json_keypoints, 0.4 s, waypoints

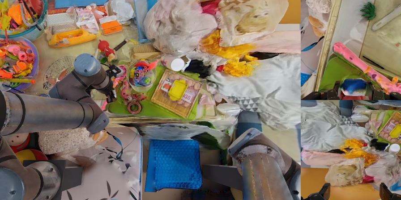R 376 -478 634, 49 -2 -87, -1 100 -2, 87. L 384 187 122, 2 -9 -100, 97 26 0, 50. Camera 80 4 958, 31 0 -95, 0 -100 0
{"right": {"points": [316.3, -476.2, 737.9, 376.2, -531.5, 634.9, 375.0, -424.7, 632.3]}, "left": {"points": [381.2, 198.6, 241.8, 417.8, 196.6, 122.3, 350.3, 178.3, 122.4]}}

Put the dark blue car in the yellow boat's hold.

{"right": {"points": [316.3, -476.2, 737.9, 376.2, -531.9, 634.9, 375.0, -424.3, 632.3]}, "left": {"points": [514.7, 228.2, 236.1, 532.6, 229.1, 116.5, 510.2, 210.0, 116.6]}}
